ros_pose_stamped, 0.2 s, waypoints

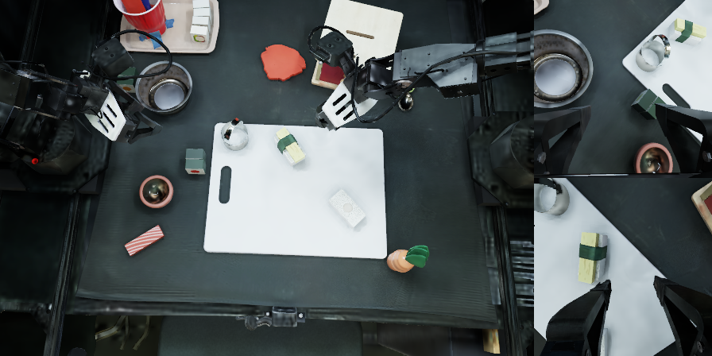R 58 -72 101, 10 40 -91, 70 -68 -22, 42. L 25 264 137, 21 -57 -80, -72 -64 27, 62. Camera -289 27 845, 28 2 -96, 4 -100 -1
right_pose: {position: {x: 0.0576, y: -0.0720, z: 0.1009}, orientation: {x: -0.908, y: -0.360, z: -0.125, w: 0.173}}
right_gripper: {position: 0.0424}
left_pose: {position: {x: 0.0247, y: 0.2638, z: 0.1365}, orientation: {x: 0.879, y: -0.353, z: 0.213, w: 0.238}}
left_gripper: {position: 0.0624}

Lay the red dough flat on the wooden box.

right_pose: {position: {x: 0.0824, y: -0.0326, z: 0.1131}, orientation: {x: -0.915, y: -0.364, z: -0.110, w: 0.132}}
right_gripper: {position: 0.0417}
left_pose: {position: {x: -0.0093, y: 0.2686, z: 0.1340}, orientation: {x: 0.880, y: -0.388, z: 0.198, w: 0.192}}
